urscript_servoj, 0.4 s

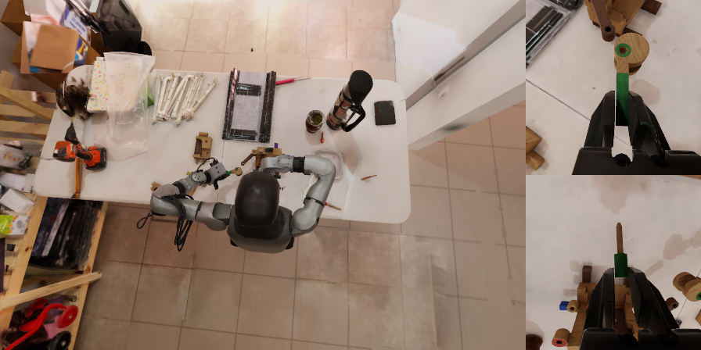R joints -100 -38 84 -17 -2 -12 75, 175 4 114, -13 5 -99, -13 99 7, 13. L joints 17 110 -26 -21 -59 -21 -19, 188 182 75, 37 -61 -70, -86 -51 -1, 11. Camera -8 -13 1044, 21 3 -98, 12 -99 -1
servoj([-1.7493, -0.6652, 1.4713, -0.2947, -0.0283, -0.2111, 1.3092]) # right
rq_move(213) # right
servoj([0.2904, 1.9280, -0.4500, -0.3654, -1.0316, -0.3588, -0.3353]) # left
rq_move(221) # left

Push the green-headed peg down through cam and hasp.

servoj([-1.8640, -0.6625, 1.4528, -0.4856, -0.4989, -0.2058, 1.1792]) # right
rq_move(255) # right
rq_move(255) # left
